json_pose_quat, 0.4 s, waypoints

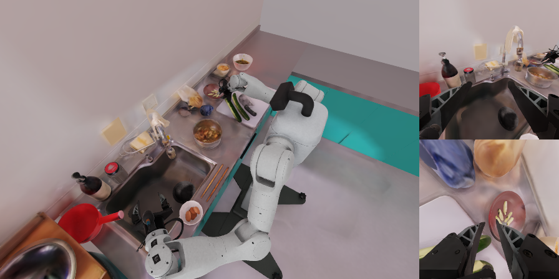R 524 -377 73, 56 -12 -82, 66 -55 52, 30. L 356 501 264, 82 -49 -29, -51 -86 1, 82. Camera 24 552 993, 31 -48 -82, -84 -54 -1
{"right": {"position": [0.524, -0.377, 0.073], "rotation": [0.188, 0.848, 0.438, 0.230], "gripper": 0.030}, "left": {"position": [0.356, 0.501, 0.264], "rotation": [0.161, 0.775, -0.212, 0.574], "gripper": 0.082}}

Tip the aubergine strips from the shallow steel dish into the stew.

{"right": {"position": [0.549, -0.386, 0.034], "rotation": [0.194, 0.848, 0.438, 0.227]}}
